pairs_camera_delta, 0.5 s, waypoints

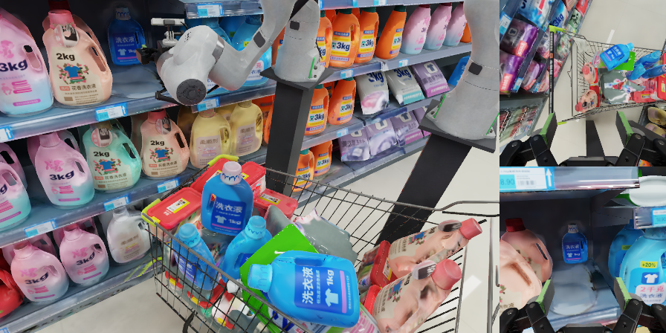R -272 -362 964, -41 -58 71, 91 -19 38, 88. L 514 -235 455, -34 92 21, -84 -40 37, 88. Camera 1454, 8 -79 -61

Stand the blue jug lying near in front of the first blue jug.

R: position x=+106 y=+154 z=-104 rotation rx=-28.9 ry=+14.0 rz=-1.3
